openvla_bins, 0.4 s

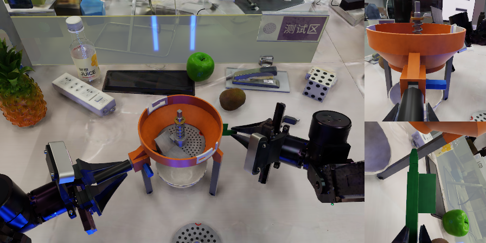R 119 26 658, -83 -27 49, 15 -95 -27, 9. L -115 89 551, 88 -39 28, 48 67 -57, 20. Camera 604, 0 -65 -76

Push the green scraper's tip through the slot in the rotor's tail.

122 124 130 182 120 105 0 128 128 128 128 128 128 0
